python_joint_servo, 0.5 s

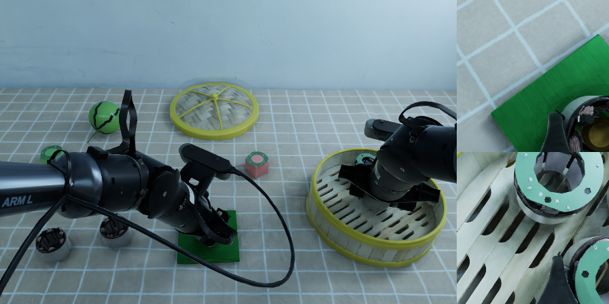R joints 15 108 -67 -32 36 63, 420 -246 51, 44 -20 -88, -39 -92 1, 46. L joints -35 109 -64 -1 22 1, 365 49 39, 39 -27 -88, -57 -82 0, 46. Camera 11 20 514, 75 -1 -67, -1 -100 1
right.servo_j([0.268, 1.891, -1.171, -0.563, 0.636, 1.106])
right.gripper.move(0.046)
left.servo_j([-0.619, 1.895, -1.124, -0.016, 0.385, 0.012])
left.gripper.move(0.046)

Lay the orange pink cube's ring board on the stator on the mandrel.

right.servo_j([0.265, 1.880, -1.191, -0.541, 0.662, 1.076])
right.gripper.move(0.060)
left.servo_j([-0.618, 1.880, -1.139, -0.015, 0.412, 0.012])
left.gripper.move(0.064)
